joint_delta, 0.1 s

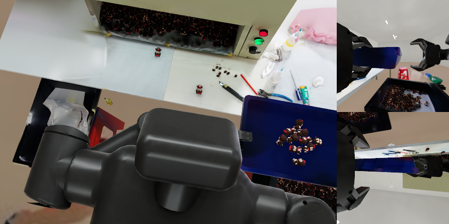R joints 83 -27 5 -123 62 21 -61, 84 -321 164, 99 -14 -1, 1 0 100, 107. L joints -1 19 -46 -102 -83 -35 3, 215 -190 158, 13 -99 -2, 0 2 -100, 55. Camera -11 9 1100, 27 5 -96, 19 -98 0

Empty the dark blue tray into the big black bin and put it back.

L499498501497508499505459
